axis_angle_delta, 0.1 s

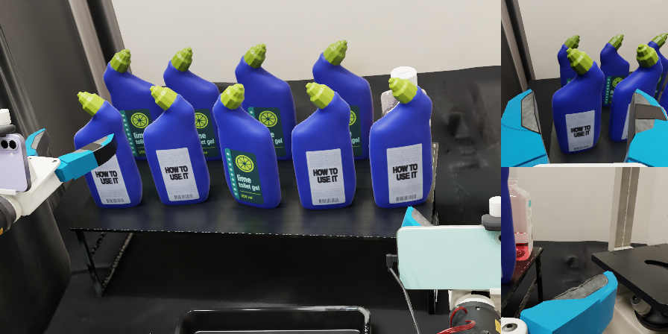R 508 -304 236, 99 -13 0, -13 -99 -3, 141. L 595 262 343, 97 -23 -9, -23 -97 -1, 113. Camera -268 -199 883, 80 19 -57, 12 -98 -16

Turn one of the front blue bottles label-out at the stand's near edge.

left position: 0.8 -0.2 0.0; rotation: -0.98 -0.20 -0.02 0.3; gripper: 11.2
